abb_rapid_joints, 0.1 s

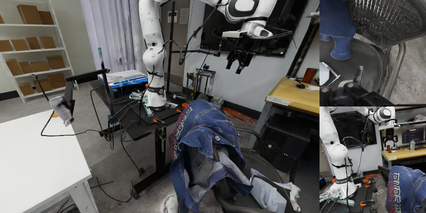R joints 40 -9 -8 -125 -6 105 -26, -216 396 342, 17 -11 -98, -51 -86 1, 88. Camera 512 746 529, -51 -70 -49, -81 59 0
MoveAbsJ [39.6,-8.8,-8.1,-125.0,-6.1,105.3,-26.3], vmax, fine, tool0;
g_MoveTo 87.5;

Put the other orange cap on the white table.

MoveAbsJ [41.3,-18.7,-4.5,-137.8,-5.3,107.3,-16.3], vmax, fine, tool0;
g_MoveTo 88.0;
